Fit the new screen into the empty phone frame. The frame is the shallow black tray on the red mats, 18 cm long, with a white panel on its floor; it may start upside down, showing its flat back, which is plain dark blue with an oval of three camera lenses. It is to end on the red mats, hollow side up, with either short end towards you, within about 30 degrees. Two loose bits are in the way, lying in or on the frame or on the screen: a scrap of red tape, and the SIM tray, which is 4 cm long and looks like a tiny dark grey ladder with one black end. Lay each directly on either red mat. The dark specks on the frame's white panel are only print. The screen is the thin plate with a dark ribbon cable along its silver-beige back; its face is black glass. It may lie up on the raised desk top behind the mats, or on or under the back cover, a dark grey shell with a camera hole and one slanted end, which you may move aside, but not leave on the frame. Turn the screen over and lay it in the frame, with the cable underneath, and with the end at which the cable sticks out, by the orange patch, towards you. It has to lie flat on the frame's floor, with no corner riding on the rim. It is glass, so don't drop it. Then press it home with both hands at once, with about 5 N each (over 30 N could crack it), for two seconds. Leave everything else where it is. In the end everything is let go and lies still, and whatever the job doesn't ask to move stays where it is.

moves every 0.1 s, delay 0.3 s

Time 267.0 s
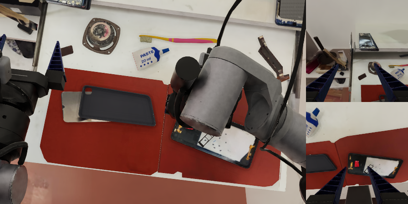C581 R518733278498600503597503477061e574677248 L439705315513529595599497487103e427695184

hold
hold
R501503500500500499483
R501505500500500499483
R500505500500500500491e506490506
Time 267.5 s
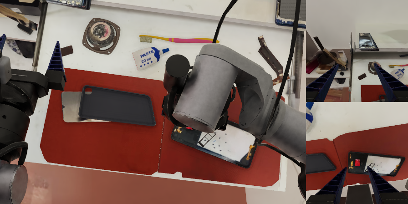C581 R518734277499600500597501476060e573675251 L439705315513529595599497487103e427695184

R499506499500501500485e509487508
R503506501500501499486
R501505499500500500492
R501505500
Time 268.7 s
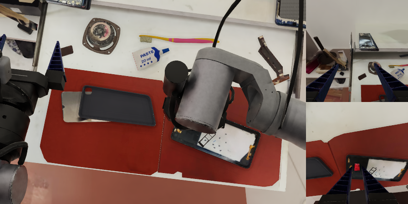C581 R518739278500600500597500475029e577668255 L439705315513529595599497487103e427695184

hold
hold
hold
R500501500500500500479
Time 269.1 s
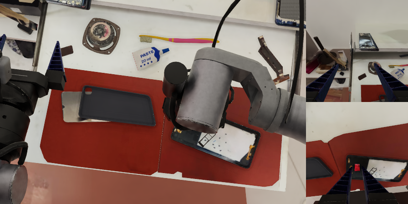C581 R518739278500600500597500476029e578665257 L439705315513529595599497487103e427695184

R500501500500500500479
R500500500500500500489
hold
hold
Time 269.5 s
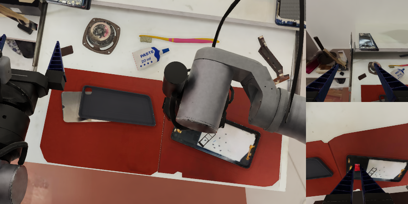C581 R518739278500600500597500475016e578665257 L439705315513529595599497487103e427695184

hold
R500494499500500500504
R500488499
R494486482
R488487464e501495502
R485497455e498499502
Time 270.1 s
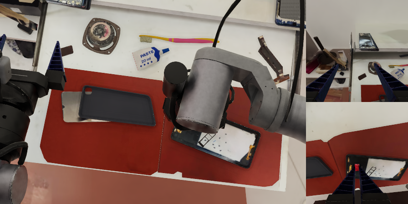C581 R518738277500600500597500475013e578664257 L439705315513529595599497487103e427695184

R487505458
R492511474
R497513490
R499510499500500500514e500495503
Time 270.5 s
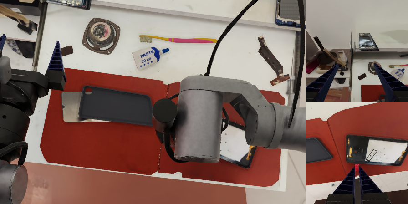C581 R514735264500600501597500474013e578664258 L439705315513529595599497487103e427695184

R499507499499500500514e500492505
R502503501500500500509
hold
hold
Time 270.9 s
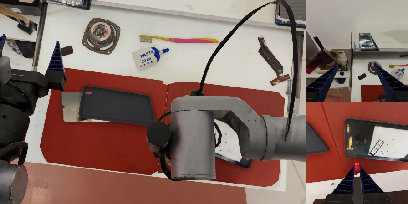C581 R512739259499600500597501475021e577665257 L439705315513529595599497487103e427695184

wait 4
R505491504500505500500
R510482508500511500500
R523487519500527500505
R533495527500540500505
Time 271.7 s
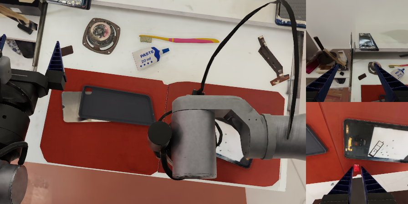C581 R513739259499600500596501474026e578664257 L439705315513529595599497487103e427695184

R530500522500532500500
R518499514500519500500
R507499506500509500500
R502500503
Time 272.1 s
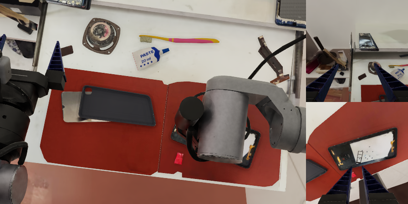C581 R523736267500600500578500437030e587661254 L439705315513529595599497487103e427695184

hold
hold
hold
R500502501
